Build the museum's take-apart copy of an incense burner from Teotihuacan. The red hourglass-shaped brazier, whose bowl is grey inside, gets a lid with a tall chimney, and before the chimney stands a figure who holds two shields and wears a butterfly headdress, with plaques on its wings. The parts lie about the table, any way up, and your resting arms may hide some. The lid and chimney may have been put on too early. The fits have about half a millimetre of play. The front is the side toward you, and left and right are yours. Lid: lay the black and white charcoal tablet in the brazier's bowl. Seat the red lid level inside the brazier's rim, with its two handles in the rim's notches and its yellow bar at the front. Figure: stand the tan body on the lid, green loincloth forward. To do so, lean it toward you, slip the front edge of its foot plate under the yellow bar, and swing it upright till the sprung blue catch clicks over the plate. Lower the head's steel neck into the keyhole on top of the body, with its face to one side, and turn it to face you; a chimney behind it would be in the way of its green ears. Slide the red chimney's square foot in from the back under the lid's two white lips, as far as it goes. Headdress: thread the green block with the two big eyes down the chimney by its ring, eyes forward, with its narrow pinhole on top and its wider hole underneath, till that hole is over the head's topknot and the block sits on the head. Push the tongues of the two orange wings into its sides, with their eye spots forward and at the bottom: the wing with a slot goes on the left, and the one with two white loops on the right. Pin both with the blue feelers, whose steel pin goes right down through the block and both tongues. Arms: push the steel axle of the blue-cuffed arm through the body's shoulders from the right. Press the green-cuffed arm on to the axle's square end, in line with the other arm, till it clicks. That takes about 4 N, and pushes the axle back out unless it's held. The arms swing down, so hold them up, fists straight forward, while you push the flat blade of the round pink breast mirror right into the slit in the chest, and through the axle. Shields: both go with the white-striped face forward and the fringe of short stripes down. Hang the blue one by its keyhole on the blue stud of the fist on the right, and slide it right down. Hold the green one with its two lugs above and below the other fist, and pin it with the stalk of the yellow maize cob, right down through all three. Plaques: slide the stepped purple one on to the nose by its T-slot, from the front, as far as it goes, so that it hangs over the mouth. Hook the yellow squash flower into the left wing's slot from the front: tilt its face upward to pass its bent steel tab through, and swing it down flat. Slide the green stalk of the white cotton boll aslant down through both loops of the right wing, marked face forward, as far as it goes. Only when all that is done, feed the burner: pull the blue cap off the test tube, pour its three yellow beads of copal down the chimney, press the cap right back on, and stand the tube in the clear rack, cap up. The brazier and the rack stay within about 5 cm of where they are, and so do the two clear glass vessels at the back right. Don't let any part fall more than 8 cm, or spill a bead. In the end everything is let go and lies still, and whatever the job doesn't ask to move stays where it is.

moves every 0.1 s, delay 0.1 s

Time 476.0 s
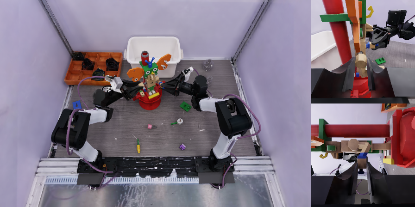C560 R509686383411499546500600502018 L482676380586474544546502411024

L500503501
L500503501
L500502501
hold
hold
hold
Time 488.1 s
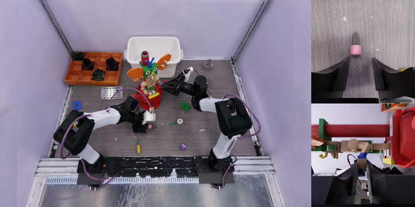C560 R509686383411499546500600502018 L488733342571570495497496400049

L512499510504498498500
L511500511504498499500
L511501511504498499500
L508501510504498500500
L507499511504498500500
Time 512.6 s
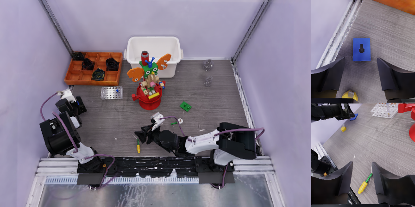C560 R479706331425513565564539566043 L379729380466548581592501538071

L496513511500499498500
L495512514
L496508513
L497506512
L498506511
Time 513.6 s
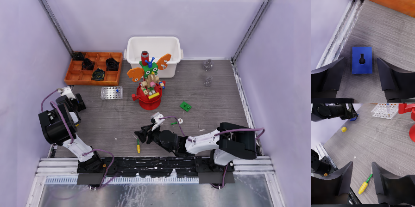C560 R479705331425513565564539566043 L376733385467549580592500538071

L500507506
L501505504
L501505504
L501505503
L501505503
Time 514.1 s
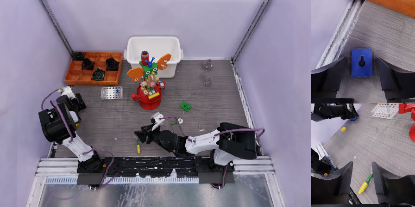C560 R479705331425513565564539566043 L376734387467549580592499539071

L500502502
hold
hold
hold
hold
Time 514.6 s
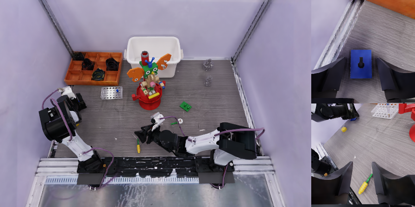C560 R479705331425513565564539566043 L376735387467549581592499539071

L500501499500501500460
L500501499500501500460
L500501499500501500471
L500501499499501500485
L500501499499501500485
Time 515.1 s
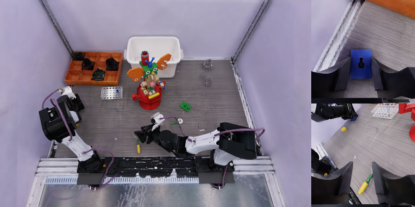C560 R479705331425513565564539566043 L376735387466548581592499539046

L500501499500501500485
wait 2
L502494499
L502487499
L502476499
L501465499
L500460500
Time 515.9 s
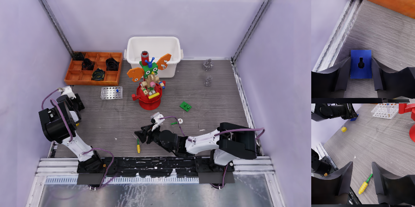C560 R479705331425513565564539566043 L377732387468550580592498538046

L499462500
L501478498
L502491495
L502496496
L501494497
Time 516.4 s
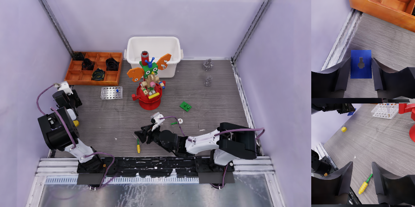C560 R479705331425513565564539566043 L376725388468549581593498538046

L500491499
L499490499
L499490500
L499491501
L499495501
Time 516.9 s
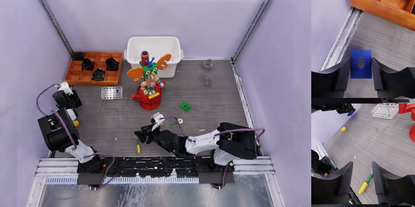C560 R479705331425513565564539566043 L377723387468549581593498538046

hold
hold
hold
R492500504500499501540 L519512495493506491490
R484499507501497501540 L539524489486513481490
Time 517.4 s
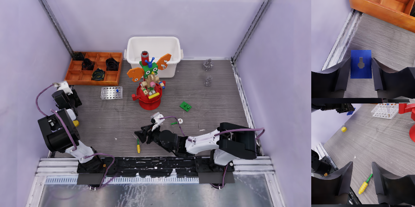C560 R479705331425513565564539566054 L377723387468549581593498537046

R468501518501497501532 L563522484480521470490
R457507527500496500505 L580517479478525463490
R455514538500498498500 L590503477479526459490
R459518543501499498500 L595494475481526458490
R471518536501500498500 L594491468481523456490
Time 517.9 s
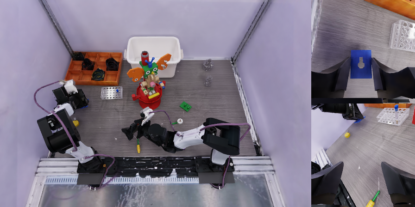C560 R463705341424511564562542567086 L398724384509568572595472515046

R480518528 L592491463480521456490
R491513516 L592492455478519454490
R496508510 L591490451475518452490
R500507507 L588485448472516450490
R501508506 L584479446470515449490
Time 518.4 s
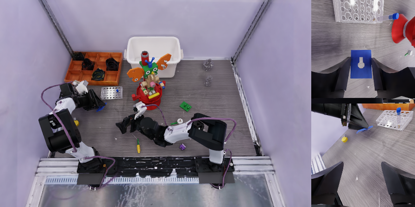C560 R458707346424511564562542567086 L428719373556566551575434502046

R502508507 L573477451469512452490
R502508506 L563475455470510457490
R501506504 L546480466475507467490
R500503501 L532484475480504475490
L520490484485502483490
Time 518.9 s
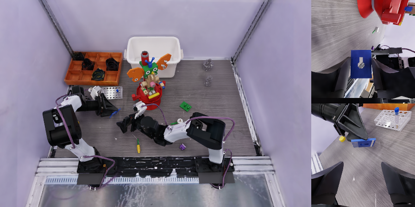C560 R458709348424512564562540567086 L447712361583548527546412513046

L513494488488501487490
L510497490489500490490
L509498491490500491490
L508498492490500492490
L508499492491500492490
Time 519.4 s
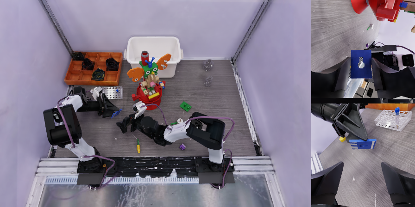C560 R458709348424512563562540568086 L448711360586545526542411515046

L507500492492500493490
L505500494494500495490
L503500495496500497490
L502501496
L501502497
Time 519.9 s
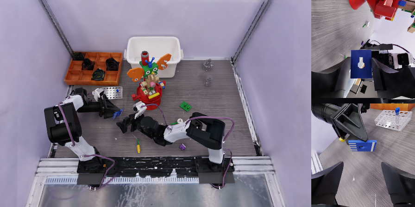C560 R458709348424512563562540568086 L450710358588541523536409521046

L500502498
L500502498
L500502498
L500503499
L500502499
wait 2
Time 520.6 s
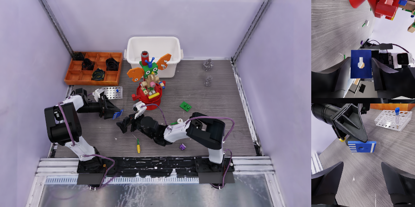C560 R458709348424512563562540568086 L450710358589541522536409522046

hold
R493499506501502500500
R487498511501503500500
R486498512501503501500
R487499513501503500500
R491502513501503499500
R491502514501503499500
R493503513501503498500
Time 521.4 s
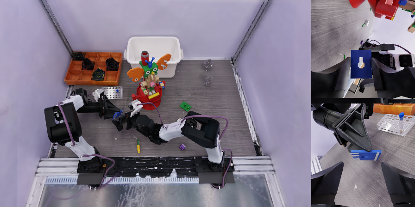C560 R452708351424509564562540568086 L450710358589541522536409522046

R496504512500502497500
R496504511500502497500
R496505511500502497500
R495505511500501497500
R496507509500501497500
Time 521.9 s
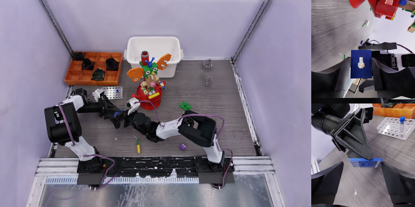C560 R449708354425508565562541567086 L450710358589541522536409522046

R498506507500501497500
R500504505
R501504504
R501503503
R501502503
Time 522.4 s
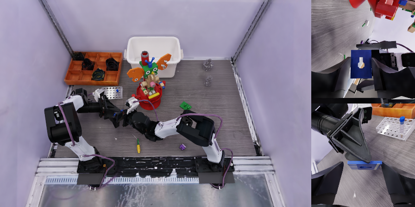C560 R448709355425509566563540566086 L450710358589541522536409522046

R501503503
R501502503
R501502503
R501502501
R500501500
hold
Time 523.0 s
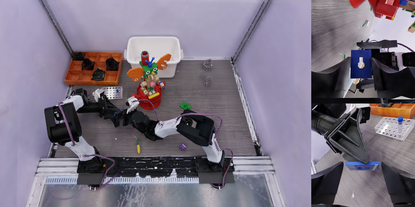C560 R449709356426510566564539566086 L450710358588541522536410522046

R499500499500500500460
R499500499500500500460
R499499500500500500471
R499499499500500501486
R499499499500500501486
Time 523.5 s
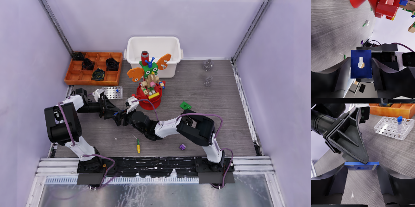C560 R449710356426511566565539566062 L450710358588541522536410522046

R499499499500500501486
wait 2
L500500500500500500514
L500500500500500500513
L500500500500500500512
R500497500
R500496500
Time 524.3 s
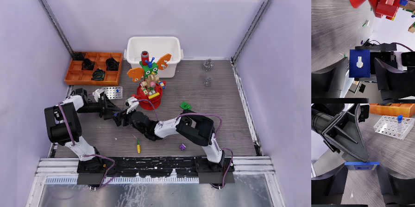C560 R449711356426511566565539566062 L450710358588541522536410522058

R500496500
R500496500
R500496500
R500497500 L493497499
R500498500 L486495497
L476490495
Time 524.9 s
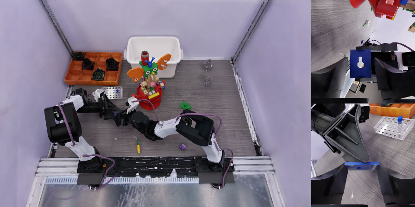C560 R449710356426510566564539566062 L450711357589541521537410522058

L467485496
L468483496
L474484493
L486489492
L493492494
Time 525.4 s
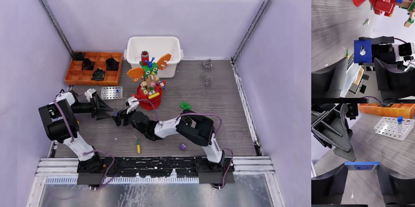C560 R449710356426510566564539566062 L440707356588541523537409521058

L496494498
L496495501
L495495503
L495496503
L496496503
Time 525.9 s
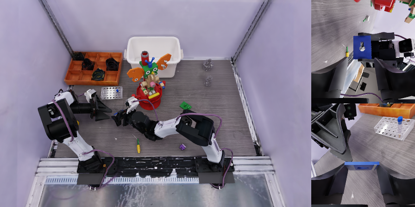C560 R449710356426510566564539566062 L440706355589541521537409521058

L497498501
hold
hold
hold
hold
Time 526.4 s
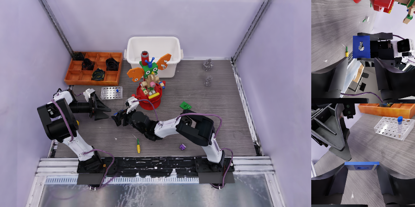C560 R449710356426510566564539566062 L439706355589541522537410522058

hold
R510496504510502491490
R520494508519505483490
R538485510530509473490
R554478511537512466490
R566473508540513460490
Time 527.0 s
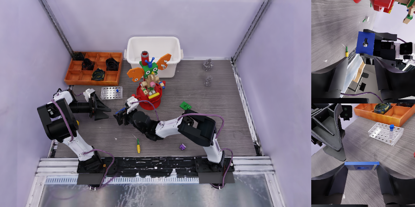C560 R456706359431508572572515567062 L439706355589541522537410522058

R569471504540514456490
R572474501539514452490
R574478500537515449490
R575484503535515447490 L499504495493502510529
R573487506533515446490 L497507489486505520529
